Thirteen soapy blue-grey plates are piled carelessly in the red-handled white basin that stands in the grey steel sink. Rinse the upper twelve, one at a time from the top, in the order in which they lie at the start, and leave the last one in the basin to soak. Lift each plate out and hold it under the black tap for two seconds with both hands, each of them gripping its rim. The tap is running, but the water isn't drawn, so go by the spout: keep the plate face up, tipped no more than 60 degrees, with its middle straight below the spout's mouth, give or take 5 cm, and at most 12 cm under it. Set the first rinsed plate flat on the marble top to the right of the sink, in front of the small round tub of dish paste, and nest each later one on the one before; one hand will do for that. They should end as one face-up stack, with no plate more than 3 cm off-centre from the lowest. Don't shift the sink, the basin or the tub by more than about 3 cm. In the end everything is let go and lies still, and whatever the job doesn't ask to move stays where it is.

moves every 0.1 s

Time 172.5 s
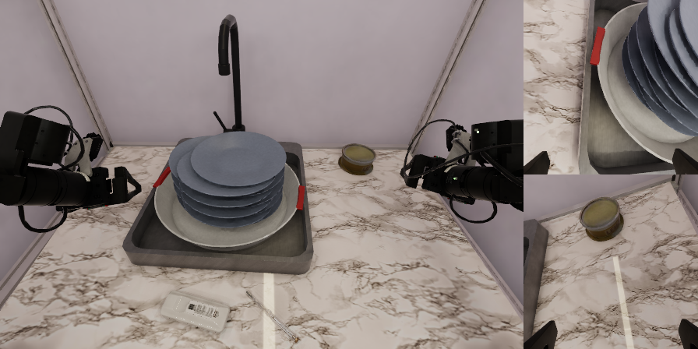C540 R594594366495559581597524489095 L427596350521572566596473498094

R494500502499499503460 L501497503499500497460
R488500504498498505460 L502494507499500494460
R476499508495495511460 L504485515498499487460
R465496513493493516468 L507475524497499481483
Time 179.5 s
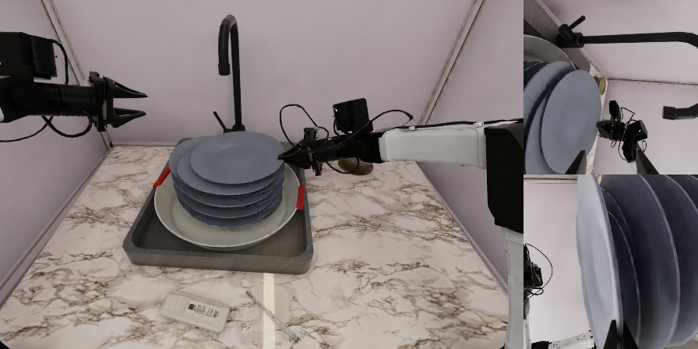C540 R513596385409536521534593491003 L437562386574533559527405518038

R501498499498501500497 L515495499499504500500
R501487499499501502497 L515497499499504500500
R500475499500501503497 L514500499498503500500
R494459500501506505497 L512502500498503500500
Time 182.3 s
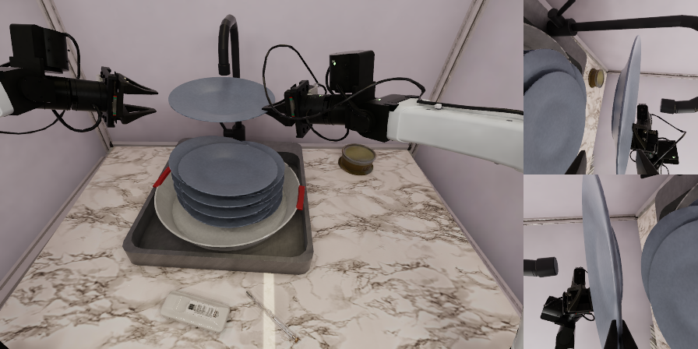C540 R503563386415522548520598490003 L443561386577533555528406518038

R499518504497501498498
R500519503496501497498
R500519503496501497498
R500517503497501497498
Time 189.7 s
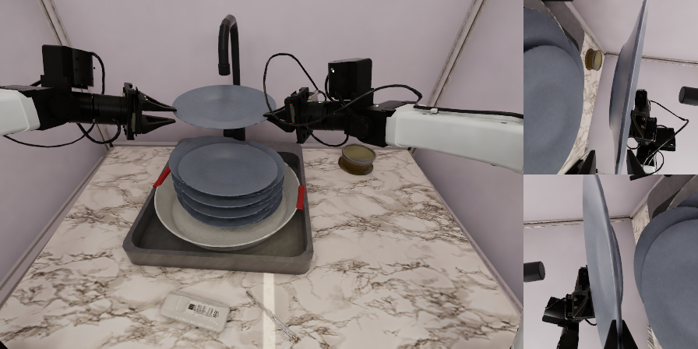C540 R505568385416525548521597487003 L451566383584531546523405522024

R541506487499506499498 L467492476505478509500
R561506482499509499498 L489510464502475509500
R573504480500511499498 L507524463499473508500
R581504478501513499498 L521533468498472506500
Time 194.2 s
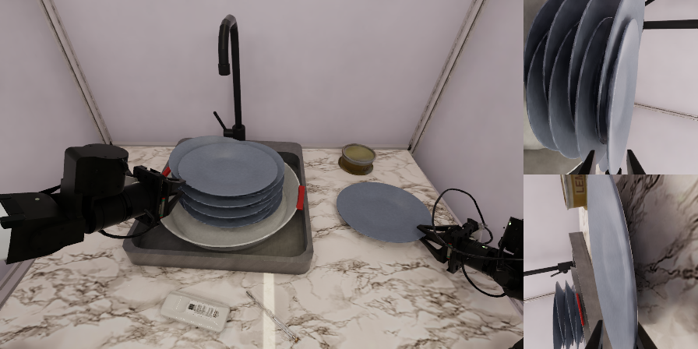C540 R601627354452536580518593469023 L460594353545545578521411540024

R505502503480503488500 L520506511497502502500
R505503503472504484500 L520500512
R504509499465504481500 L520496513500502500500
R509515485465505483500 L517495511
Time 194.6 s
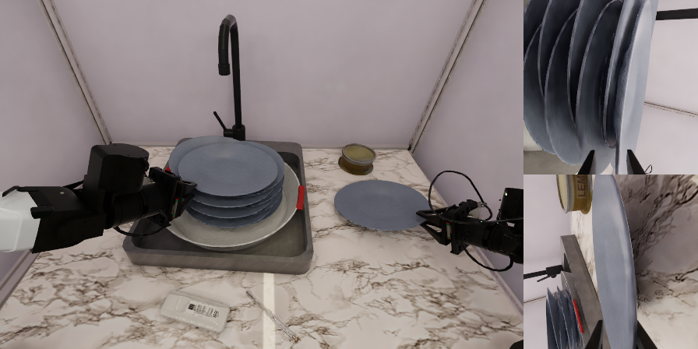C540 R600620359456550574529586459023 L465598356545549575524413542024

R513519471468506486500 L514495510
R518519460474506490500 L510493507
R518514459481505493500 L508492506
R518508469487504494500 L507490505
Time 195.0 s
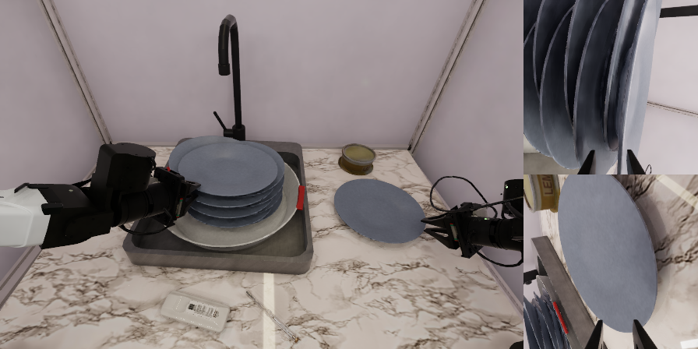C540 R603621353461564566534577446023 L466599357545550574525413543024

R514507475489503495500 L507490505
R507510481489501496500 L507490505
R505510484490501497500 L507490505
R505509487491502497500 L506491505
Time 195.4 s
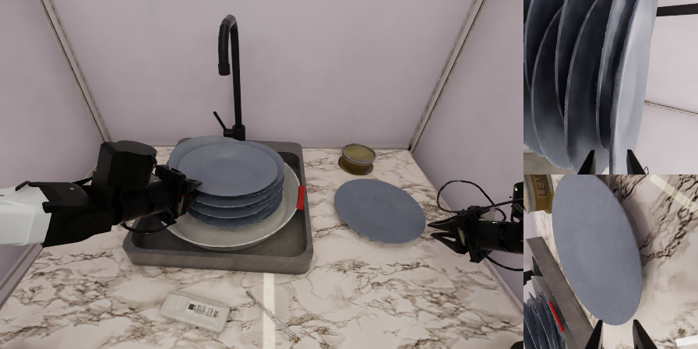C540 R604622350462566565535575444023 L467597357546549574524413542024

R505507489492502497500 L504494504
R505506490492502497500 L502497502
R505506490492502497500
R505506491493503497500
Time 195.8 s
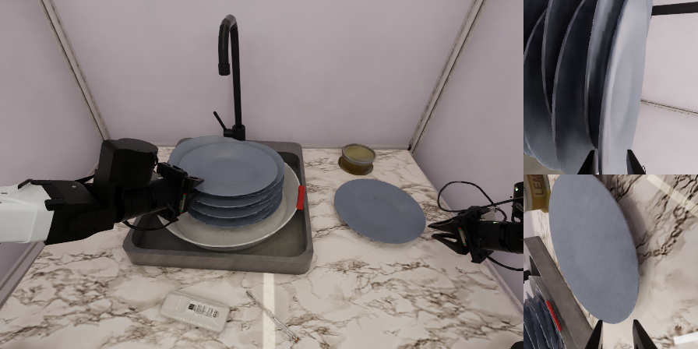C540 R605622350463568563536574443023 L468596358546548575524412541024

R505506492494503498500
R503507493495502499500
R501506495496501500500
R500504497
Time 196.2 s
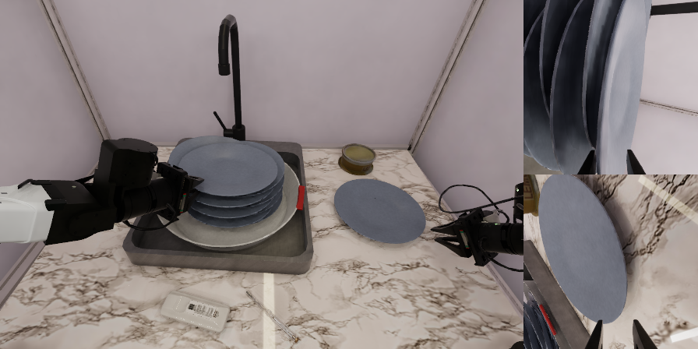C540 R606623348465571561536570439023 L468596358546547575523412541024

R499502499
hold
hold
hold
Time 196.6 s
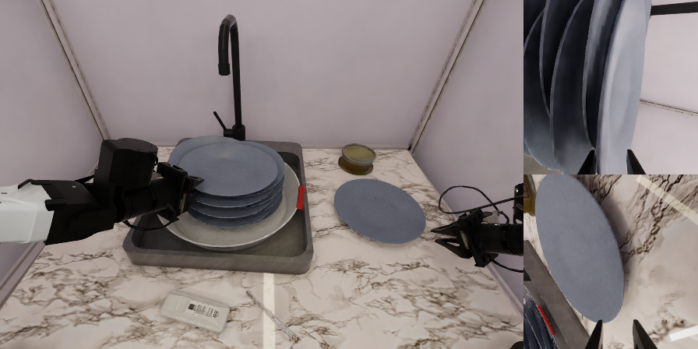C540 R606623347465572560536570438023 L468596358546547575523412541024

R499495501501499500514 L500500500499500500476
R499489501501499501514 L500500500499500500476
R499474501502498501510 L500500500499500500487
R499459501503498502500 L499504499
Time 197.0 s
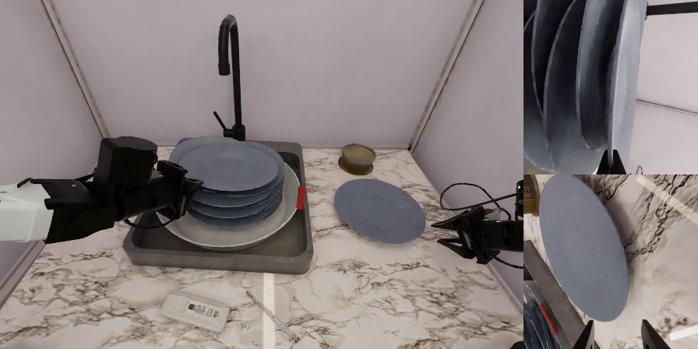C540 R606620348465572561536570438037 L468595358547546575523411540003

R498437499504496503500 L498505499
R495423497504495504500 L498505499
R483418497504492507500 L498501499
R471420496503490509500 L499498498
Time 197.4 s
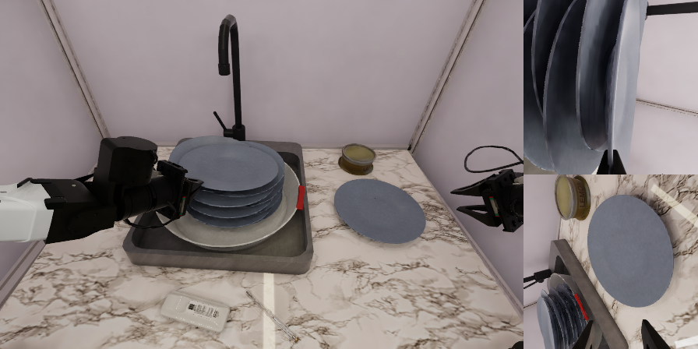C540 R608595352465566567539575447037 L468595358547546575523411540003

R446439502502488512500 L498485500500500501498
R426455510502486513500 L497474501501501500498
R411469518502486514500 L492463514504508498498
R412472525503488514500 L486453527507514495498
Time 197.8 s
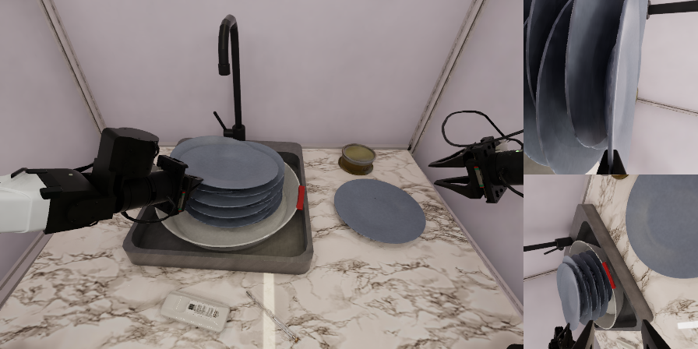C540 R586581354448560561541580456037 L467593359548550572525414543003

R420469535507492513500 L481449541511523491498
R423469542508494512500 L482445551515529488498
R423469544509495512500 L488445554518534485498
R421466545511494512500 L494442551521538484498
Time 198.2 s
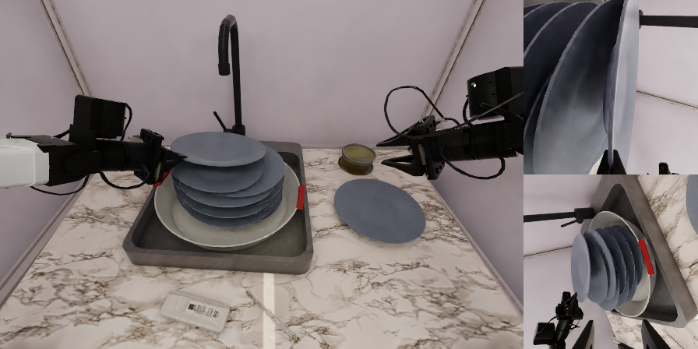C540 R560574363435552555539585465037 L456590376562548562526413542003

R420463545512494512500 L502436537522536485498
R419462544512494513500 L507429525523533486498
R423464542511494512500 L511425509523526489498
R427467540510495511500 L513427499522521491498
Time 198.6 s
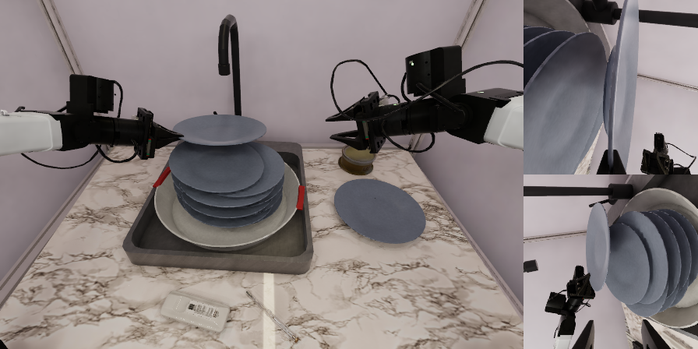C540 R535567375425542552534591477037 L453582388577538551524409533003

R440473535508497509500 L511438493519515493498
R450478531506499507500 L508449493516511494498
R464484523504501505500 L505458495514508495498
R473488519503502504500 L504460496514507496498
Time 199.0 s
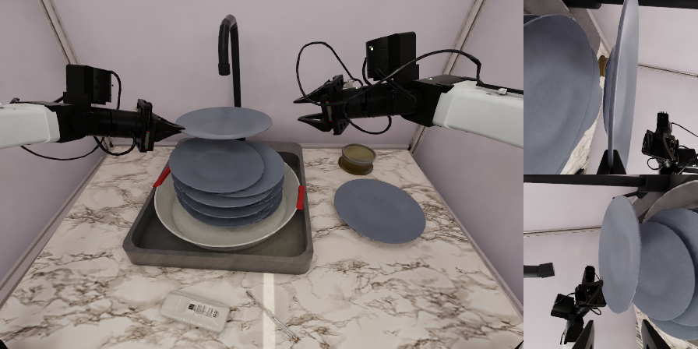C540 R521562383422536551531593482037 L455578386581536547524408530003

R482492513502502503500 L504459498516507496498
R486495510501502503500 L505457498517507495498
R490497507500501503500 L504458499517506495498
R492498504 L504458499516506495498
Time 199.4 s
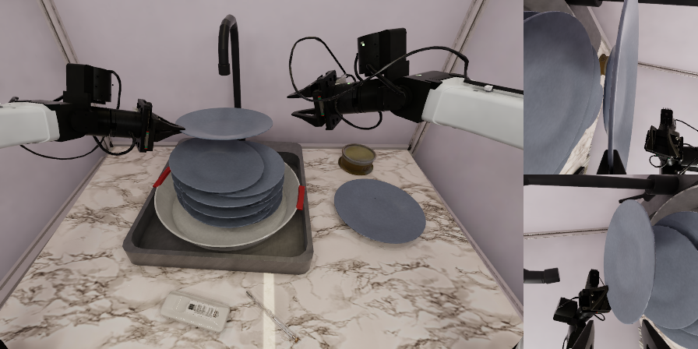C540 R518561386422534552530594483037 L455578386581536545524408530003

R493498502 L504459499516506495498
R493498502 L503463500515505496498
R493498502 L502470500513503497498
R493498502 L500479500509501498498
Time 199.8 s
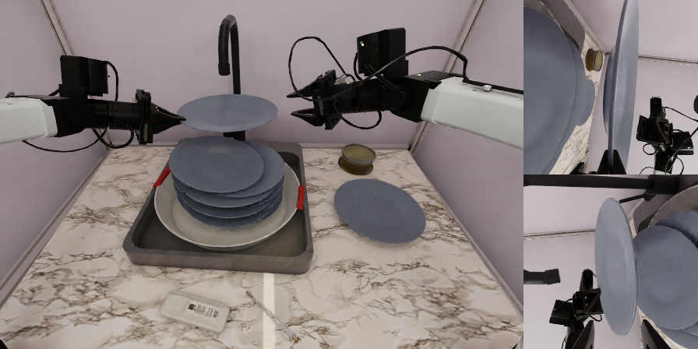C540 R518561386422534552530594482037 L457571386585529544522405520003

R494499501 L498486500506499499498
R496498501 L498490500504498499498
R498497502 L498495501
R500497502
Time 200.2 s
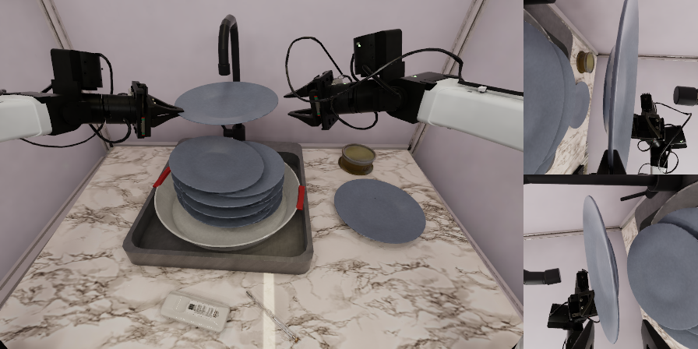C540 R516560386421533552528594482037 L457566386586525545521403513003

R500498501 L499507501
R501500501 L499510502496499501498
L499511502496499501498
L499510502496499501498
L499510501496499501498
L499510501496499501498
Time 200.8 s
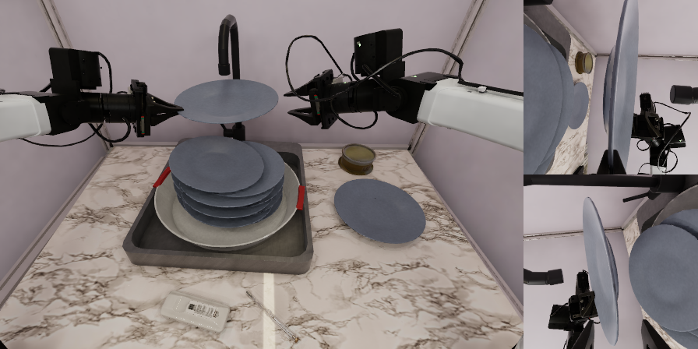C540 R516560386421533552528595483037 L457565385586524546521403513003

L499510501496499501498
L499509502497499501498
L500508502
L500506502
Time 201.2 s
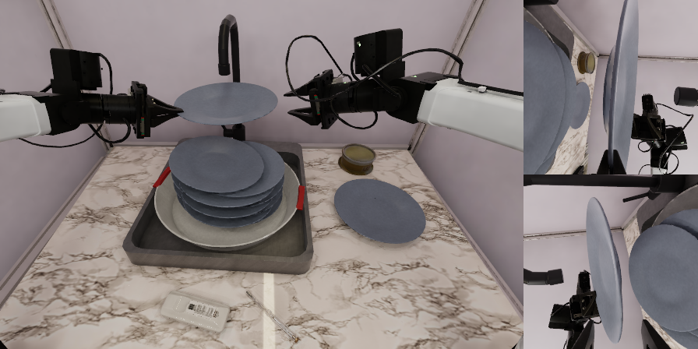C540 R516560386421533552528595483037 L457566385585526546522403515003

L500505501
L500505501
L501504501
L501504501
L500504501
L500504501
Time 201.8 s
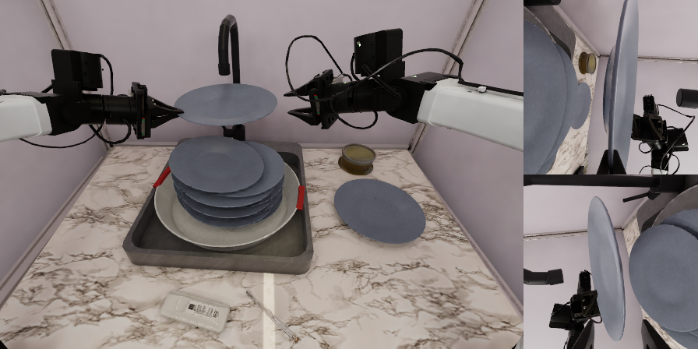C540 R516560386421533552528595483037 L457567386585526546522404515003

L500502500
hold
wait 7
R497502500
R495503500
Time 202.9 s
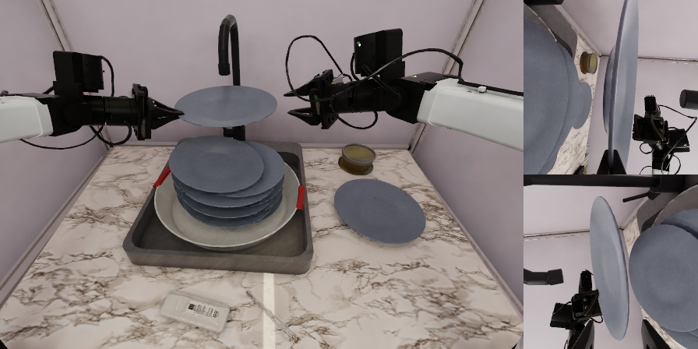C540 R516560386421533552528595483037 L456568386585527546522404516003

R490506501500499499500
R486508502500498499500
R479509503500497499500
R474508503500496500500
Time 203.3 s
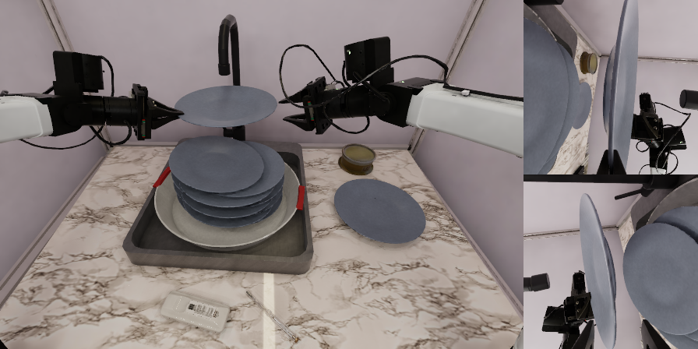C540 R513565388421535550529594480037 L456568386585527546522404516003

R474504503501496500500
R476503502501496500500
R481499501502497501500
R486497499
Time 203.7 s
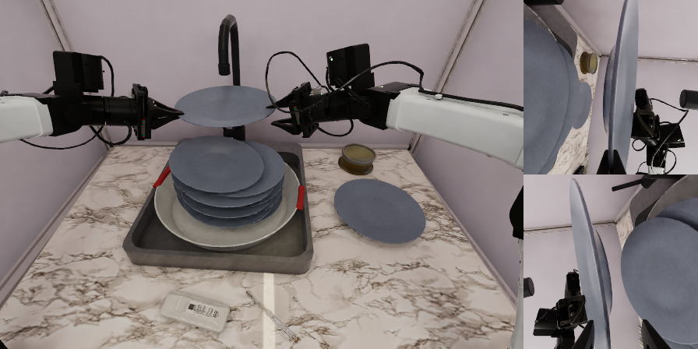C540 R507569389420536547531593480037 L456568386585527546522404516003

R491495498
R493492498
R495491499
R495491499
R495491499
R495491499
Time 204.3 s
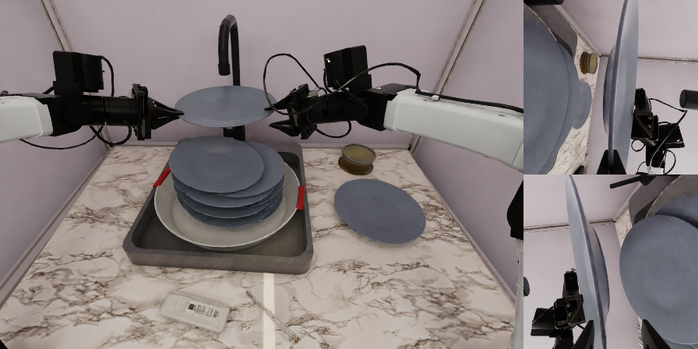C540 R506569389419537546531593480037 L456568386585527546522404516003

R495491499
R497492500
R499495501
R500498501
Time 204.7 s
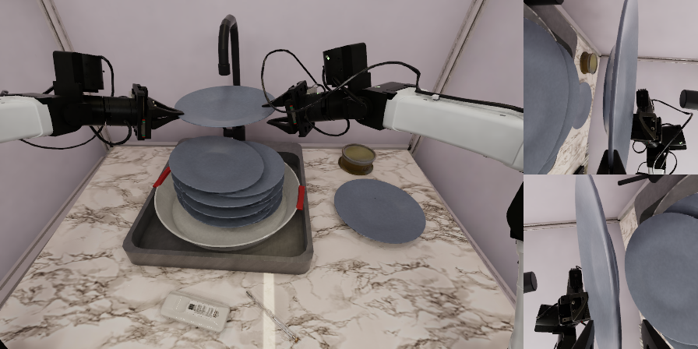C540 R505567388418534547530594483037 L456568386585527546522404516003

hold
hold
hold
R500500500500500500463
R500500500501500502463
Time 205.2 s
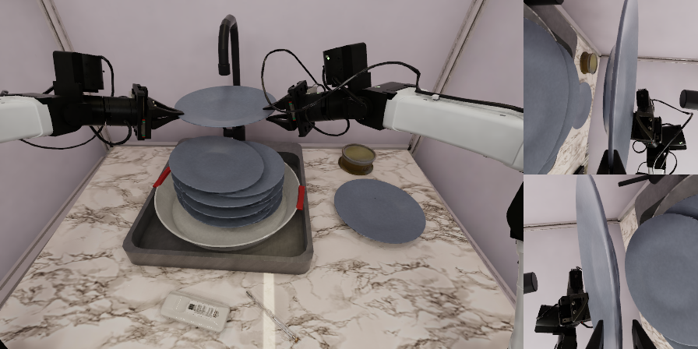C540 R505567388419534547530594483013 L456568386585527546522404516003

R500500500502500504478
R501502500502500505500
R501504499501500505500
R503504498500500504500
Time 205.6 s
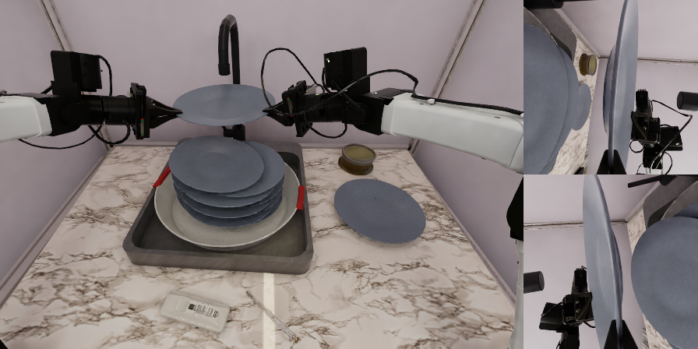C540 R504566389417529548526596487003 L455568386584526547522404515003

R504503497
R504502496 L502501499
R504501496 L502501498
R505501496 L502501498
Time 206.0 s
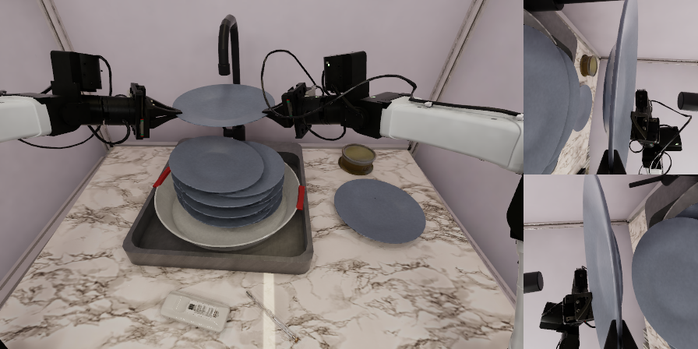C540 R503567390417527548525596488003 L455568387584527547522404515003

R505500496 L502500498
R504499496 L502499499
R503497496 L502498499
R502497497 L501498500
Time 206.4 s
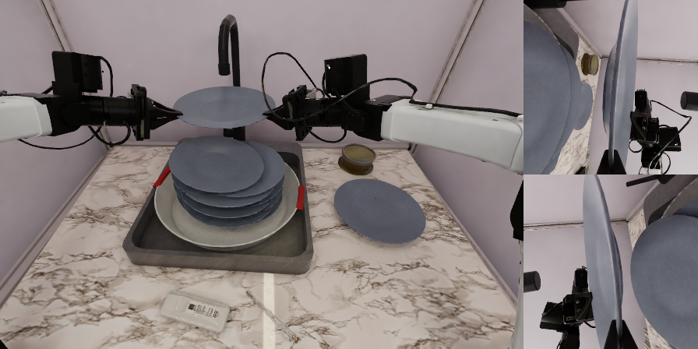C540 R504568389417528548524596487003 L456568386584527546522404516003

R502497497 L501498500
R501497498 L501498500
R501497498 L500498501
R500497499 L500498501
